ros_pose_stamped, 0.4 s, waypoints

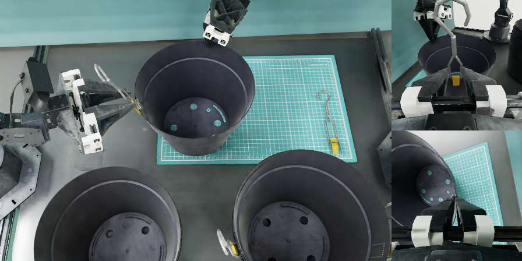R 231 -8 176, -10 38 -92, 94 -26 -21, 1. L 71 155 205, 37 -91 -18, -93 -37 1, 23. Camera -275 16 767, 45 1 -89, -1 -100 -2
right_pose: {position: {x: 0.2312, y: -0.0078, z: 0.1764}, orientation: {x: -0.789, y: -0.581, z: -0.072, w: 0.186}}
right_gripper: {position: 0.0013}
left_pose: {position: {x: 0.0714, y: 0.1545, z: 0.2053}, orientation: {x: 0.638, y: -0.427, z: 0.529, w: 0.361}}
left_gripper: {position: 0.0229}

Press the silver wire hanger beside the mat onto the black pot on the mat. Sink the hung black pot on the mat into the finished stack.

right_pose: {position: {x: 0.2312, y: -0.0073, z: 0.1769}, orientation: {x: -0.791, y: -0.580, z: -0.071, w: 0.182}}
right_gripper: {position: 0.0000}
left_pose: {position: {x: 0.0715, y: 0.1533, z: 0.1959}, orientation: {x: 0.650, y: -0.435, z: 0.515, w: 0.352}}
left_gripper: {position: 0.0000}
